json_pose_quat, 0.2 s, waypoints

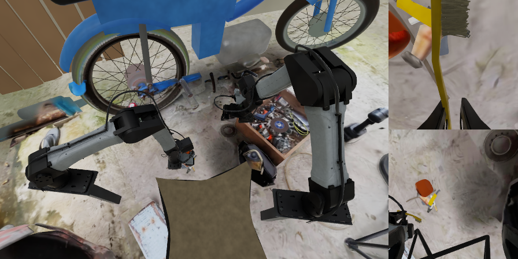R 376 -182 321, 9 36 -93, 16 -93 -35, 93. L 200 83 104, -1 0 -100, -99 -13 1, 15. Camera -100 -76 1030, 49 8 -87, 11 -99 -3
{"right": {"position": [0.376, -0.182, 0.321], "rotation": [0.181, -0.979, -0.069, -0.059], "gripper": 0.093}, "left": {"position": [0.200, 0.083, 0.104], "rotation": [0.002, 0.753, -0.659, -0.002], "gripper": 0.015}}

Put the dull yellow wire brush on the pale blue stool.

{"right": {"position": [0.376, -0.181, 0.321], "rotation": [0.181, -0.979, -0.071, -0.058], "gripper": 0.092}, "left": {"position": [0.201, 0.084, 0.105], "rotation": [0.001, 0.749, -0.663, -0.001], "gripper": 0.010}}
